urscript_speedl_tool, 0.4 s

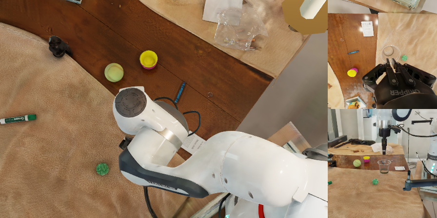R -74 1216 271, 0 100 1, -61 0 -80, 16. Camera 1393, 0 96 28, 100 0 0

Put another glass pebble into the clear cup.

speedl(in_tool([0.013, 0.003, 0.055, -0.01, 0.01, 0.01]), a=5)
rq_move(255)
